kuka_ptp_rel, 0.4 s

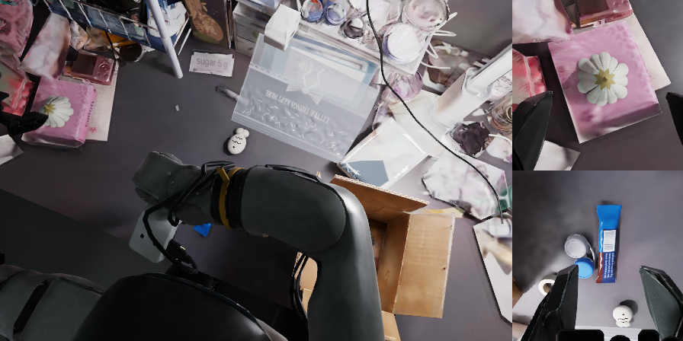R joints -111 5 91 12 18 17 74, 167 109 104, 3 -10 -99, 17 98 -10, 43. L joints 7 70 38 23 -13 43 -68, 213 438 113, 61 -8 -79, -11 -99 1, 76. Camera 99 -14 727, 24 10 -97, 37 -93 0

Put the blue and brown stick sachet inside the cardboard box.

R: PTP_REL {A1 1.71, A2 6.30, A3 3.65, A4 3.98, A5 -1.64, A6 1.01, A7 -0.96}
R: GRIP(42.9)
L: GRIP(76.6)
